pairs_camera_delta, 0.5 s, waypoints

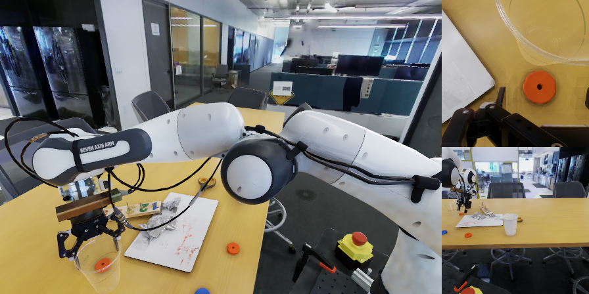R -322 298 574, 23 97 4, -77 21 -60, 87. Camera 547, 3 -90 -42

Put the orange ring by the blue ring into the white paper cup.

position x=+10 y=+7 z=-4 rotation rx=+1.0 ry=+2.3 rz=-1.4 grip=+1
